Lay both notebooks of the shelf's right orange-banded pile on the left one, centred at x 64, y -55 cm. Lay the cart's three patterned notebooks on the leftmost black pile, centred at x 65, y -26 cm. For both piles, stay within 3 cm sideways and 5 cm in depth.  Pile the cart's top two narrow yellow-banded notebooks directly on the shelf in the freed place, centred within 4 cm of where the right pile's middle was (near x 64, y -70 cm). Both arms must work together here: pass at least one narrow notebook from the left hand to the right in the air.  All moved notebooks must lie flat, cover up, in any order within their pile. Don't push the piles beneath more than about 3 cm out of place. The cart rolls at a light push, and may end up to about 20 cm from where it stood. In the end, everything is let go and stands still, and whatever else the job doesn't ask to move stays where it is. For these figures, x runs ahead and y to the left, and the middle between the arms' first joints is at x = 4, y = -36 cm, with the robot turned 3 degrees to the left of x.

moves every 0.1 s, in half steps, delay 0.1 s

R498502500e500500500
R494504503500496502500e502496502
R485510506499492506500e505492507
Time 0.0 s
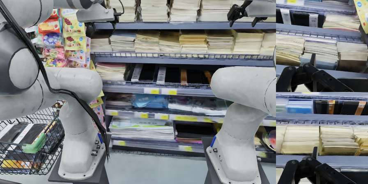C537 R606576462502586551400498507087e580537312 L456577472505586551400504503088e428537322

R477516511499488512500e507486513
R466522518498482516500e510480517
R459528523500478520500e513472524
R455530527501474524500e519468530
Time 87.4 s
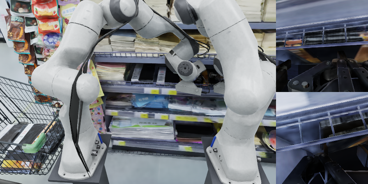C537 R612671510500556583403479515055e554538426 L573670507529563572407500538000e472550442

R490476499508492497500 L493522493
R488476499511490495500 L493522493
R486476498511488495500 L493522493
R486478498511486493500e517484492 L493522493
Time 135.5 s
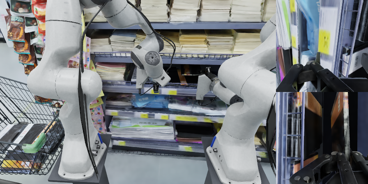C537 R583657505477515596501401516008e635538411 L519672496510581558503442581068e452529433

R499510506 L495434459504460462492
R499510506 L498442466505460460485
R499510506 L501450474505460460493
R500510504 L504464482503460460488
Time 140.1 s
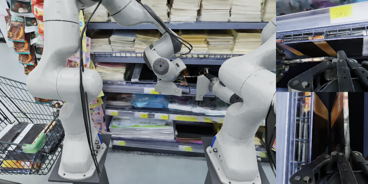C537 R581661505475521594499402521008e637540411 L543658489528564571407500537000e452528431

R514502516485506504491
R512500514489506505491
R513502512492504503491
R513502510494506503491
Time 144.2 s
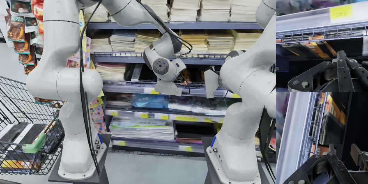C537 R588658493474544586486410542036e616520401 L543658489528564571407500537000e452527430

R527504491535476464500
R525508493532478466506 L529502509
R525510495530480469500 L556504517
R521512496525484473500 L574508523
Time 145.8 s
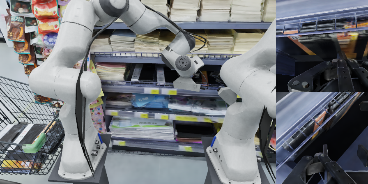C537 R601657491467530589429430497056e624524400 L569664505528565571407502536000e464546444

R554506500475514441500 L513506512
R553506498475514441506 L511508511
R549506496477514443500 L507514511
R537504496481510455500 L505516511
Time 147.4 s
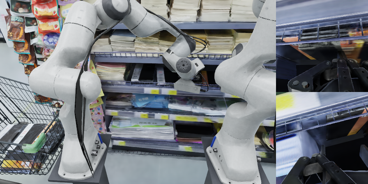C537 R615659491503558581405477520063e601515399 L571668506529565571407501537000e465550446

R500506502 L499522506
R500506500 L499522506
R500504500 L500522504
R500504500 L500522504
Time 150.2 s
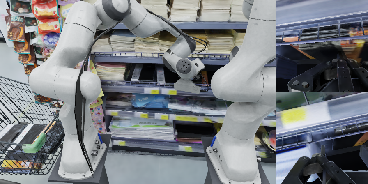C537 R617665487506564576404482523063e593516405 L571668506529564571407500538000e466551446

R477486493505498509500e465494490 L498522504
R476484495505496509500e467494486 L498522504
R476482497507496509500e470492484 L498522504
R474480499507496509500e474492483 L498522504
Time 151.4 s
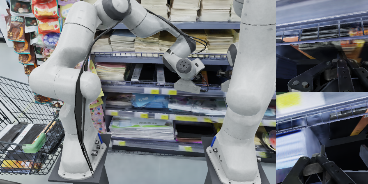C537 R616657489506560580404481521063e582514401 L571668506529564571407500538000e466551446

R477498493503498510500e501498492 L498522504
R479500491503498510500 L498522504
R481502492503498510500 L498522504
R481504492503498510500 L498522504
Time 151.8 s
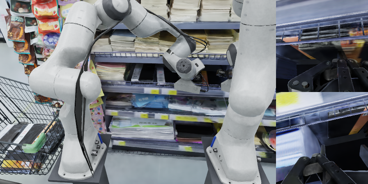C537 R616656489506560580404481521063e581514401 L571668506529564571407500538000e466551446

R481504494503496510500 L498522504
R483504494501496508500 L498522504
R488502497 L498522504
R494500499 L498522504
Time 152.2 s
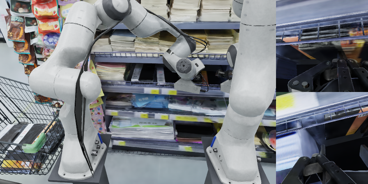C537 R614657488503559581405477520063e581514401 L571668506529564571407500538000e466551446

L498522504
L498522504
L498522504
L498522504
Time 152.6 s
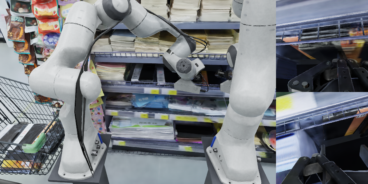C537 R613657488502559581405476520063e580514401 L571668506529564571407500538000e466551446

L498522504
L498522504
R503516525 L498522504
R506532551 L498522504
R510550572 L498522504
R513568578491500495500 L498522504
R515578574489500495500 L498522504
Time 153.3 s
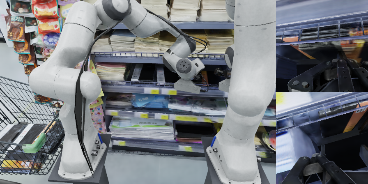C537 R613656493500556583406473519063e576516405 L571668506529564571407500538000e466551446

R517576564489502495500 L498522504
R520570553489502495500 L498522504
R519560543490504497500 L498522504
R518550536492504497500 L498522504
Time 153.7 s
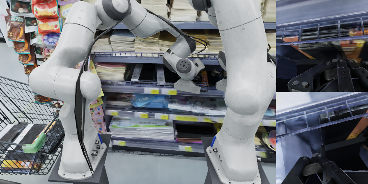C537 R613665503500560580405476518063e562527418 L571668506529564571407500538000e466551446

R515540528494504499500 L498522504
R512538522494504499500 L498522504
R508536515494504499500 L498522504
R507536513 L498522504
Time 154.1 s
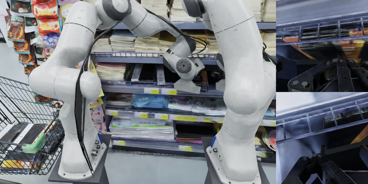C537 R615668507501561579405477519063e559532423 L571668506529564571407500538000e466551446

R505538511 L498522504
R505538509494502499500 L498522504
R505534507 L498522504
R505530507 L498522504
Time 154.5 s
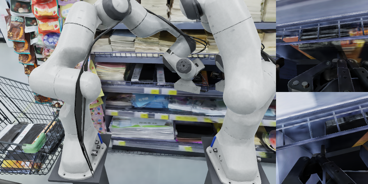C537 R615671507501563578404477519063e558534425 L571668506529564571407500538000e466551446

R505524505e494522519 L498522504
R505520505 L498522504
R505518505 L498522504
R505518505 L498522504
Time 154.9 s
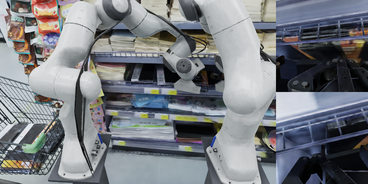C537 R615672508501563578404477519063e557535426 L571668506529564571407500538000e466551446

R505518505 L498522504
R506514503 L498522504
R506508503 L498522504
R506502501 L498522504
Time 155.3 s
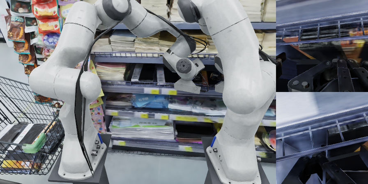C537 R615674508501564577405477519063e557537427 L571668506529564571407500538000e466551446

R506496501 L498522504
R506496499 L498522504
R506496499 L498522504
R504496498 L498522504
R504496498 L498522504
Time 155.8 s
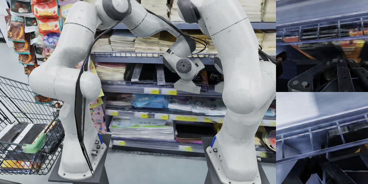C537 R615675508501564577405477520063e557538428 L571668506529564571407500538000e466551446

R504496498 L498522504
R504496498 L498522504
R504496498 L498522504
R504496498 L498522504
R498496498502500500500 L498522504
R492496497 L498522504
R486496496502498502495 L498522504
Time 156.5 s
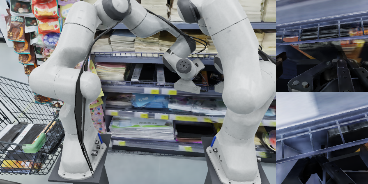C537 R615675508501564577405477520063e557538428 L571668506529564571407500538000e466551446

R480496498502498502495 L498522504
R474496497504496502493 L498522504
R468496498 L498522504
R468498498 L498522504
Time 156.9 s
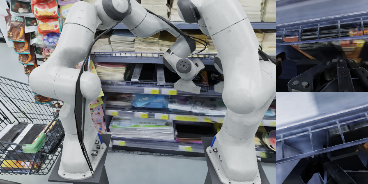C537 R615675509502563577405477521057e557538428 L571668506529564571407500538000e466551446

R466498498504494500500 L498522504
R468498498502494500500 L498522504
R468498496502494500500 L498522504
R468498496502494502500 L498522504
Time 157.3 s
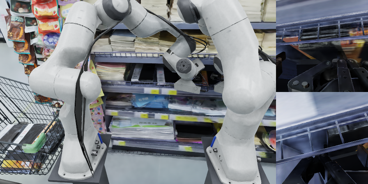C537 R615675509502563578405477522055e557538428 L571668506529564571407500538000e466551446

R468498496502494502500 L498522504
R470496496502494502500 L498522504
R474496497 L498522504
R480496496 L498522504
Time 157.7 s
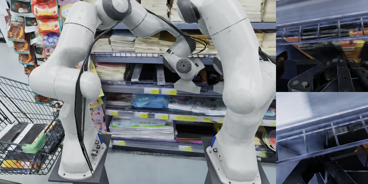C537 R613675509501563578405477521055e556538428 L571668506529564571407500538000e466551446

R486496496 L498522504
R486496498 L498522504
R486496498 L498522504
R488496501 L498522504
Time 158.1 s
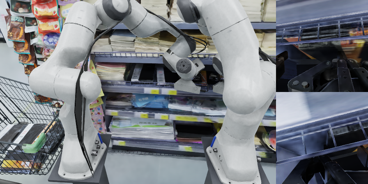C537 R613675508501562578405477520055e556537427 L571668506529564571407500538000e466551446

R488498501 L498522504
R488498501 L498522504
R488498501 L498522504
R488498501 L498522504
R488498501 L498522504
R488498501 L498522504
R484498502 L498522504
R482498502 L498522504
R482494502502496500500 L498522504
R482490502502496498500 L498522504
R480486502502494496500 L498522504
R480484502503494494500 L498522504
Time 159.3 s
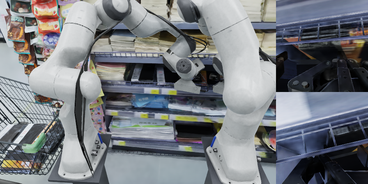C537 R613674508502562579404478519055e556537427 L571668506529564571407500538000e466551446

R480482502504494496500 L498522504
R478480499506492497500 L498522504
R478480499508492497500 L498522504
R478480499510490499500 L498522504
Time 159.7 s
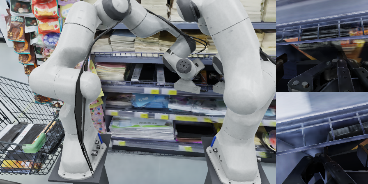C537 R613672508502561579404480518055e556536426 L571668507529564571407500538000e466551446

R476480499512488497500 L498522504
R476480499514486498500 L498522504
R476480497515486496500 L498522502
R474480497513486495500 L498522502
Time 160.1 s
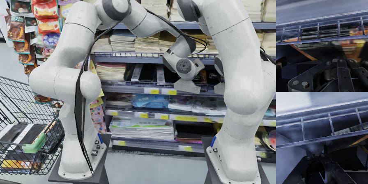C537 R612670508500555583402482512055e556535425 L571668507529564571407500538000e466551446

R474482497515486494495 L498522502
R474482497515484494495e511490495 L498522502
R474484497515484494500e516490500 L498522502
R472486497515482494500 L498522500
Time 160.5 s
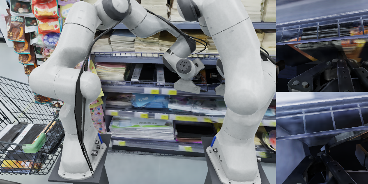C537 R611667507498549587401485505050e556535425 L571668507529564572407500538000e466551446

R474492497510486497500 L498522500
R478498497506490499500 L498522500
R480504500502494502500 L498522500
R480506500 L498522500
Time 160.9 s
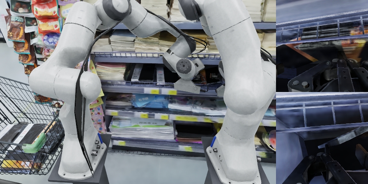C537 R610665507495544590401488500050e557534425 L571668507529564572407500537000e466551446

R482506500 L498522500
R482506500 L498522500
R482508500 L498522500
R482508500 L498522500
R482508500 L498522500
R482508500 L498522500
R482508500 L498522500
R482508500 L498522500
R482508500 L498522500
R480504500506492499500 L498522500
R478500497513488495500 L498522500
R476500495517486492500 L498522498
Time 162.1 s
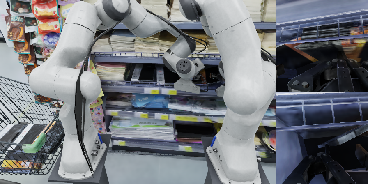C537 R610664507494541591401489499050e557534425 L571668507529564572407500537000e466551446

R479504493519486492500e515518528 L498522498
R483510494517484490500e516524534 L498522498
R485514494517484490500 L498522498
R487516492515484490500 L498522498
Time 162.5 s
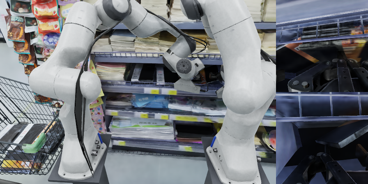C537 R608660507491531595400494492050e559535426 L571668507529563572407500537000e466551446

R487518492515484490500 L498522498
R489520493513484491500e507546545 L498522496
R491522493515486492500 L498522496
R499522494515486494500 L498522496
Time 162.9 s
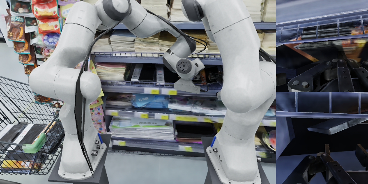C537 R605658506485521597401500485050e561538430 L571668507529563572407500537000e466551446

R513520495515488492500 L498522496
R521520496513492495500e524550549 L498522496
R520522498510496499500e531544546 L498522496
R518522500510496501500 L498522496
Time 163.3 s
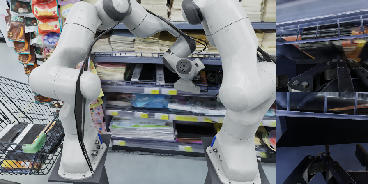C537 R603657505480511597402504479050e562542434 L571668507529563572407500537000e466551446

R518520502510498503500 L498522496
R518520504507502509500 L498522496
R517522506504506515500 L498522496
R519520508506508521500 L498522496
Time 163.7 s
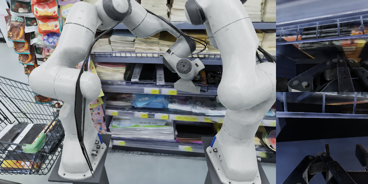C537 R602656504479504598402503479050e567543437 L571668507529563572407500537000e466551446

R523512511507512523500 L498522496
R527510511504510519500 L498522496
R527512511501508512500 L498522496
R523514509499506506500 L498522496
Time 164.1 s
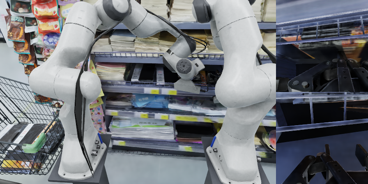C537 R602655505482499598402495482050e573544439 L571668507529563572407500537000e466551446

R517518506 L498522496
R513520506 L498522496
R518522504496502504500 L498522496
R518522504 L498522496
